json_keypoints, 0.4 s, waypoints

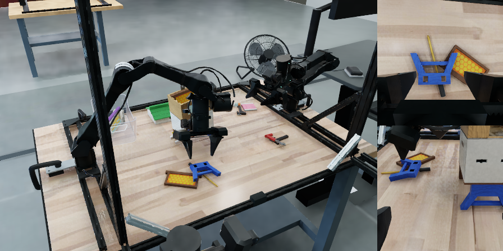R -40 -221 156, -15 95 -28, 99 15 -4, 80. L -179 101 82, -37 16 -92, 3 99 16, 80. Camera -937 524 731, 76 -38 -52, -44 -90 0
{"right": {"points": [-21.1, -334.7, 189.7, -88.9, -228.5, 157.7, 9.7, -213.6, 153.8]}, "left": {"points": [-134.6, 81.0, 191.9, -177.2, 149.7, 90.1, -180.4, 51.3, 74.0]}}

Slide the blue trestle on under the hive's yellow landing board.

{"right": {"points": [-21.1, -334.7, 189.7, -88.9, -228.6, 157.6, 9.7, -213.6, 153.9]}, "left": {"points": [-121.0, 85.3, 180.0, -164.6, 149.1, 75.5, -166.0, 50.1, 63.3]}}
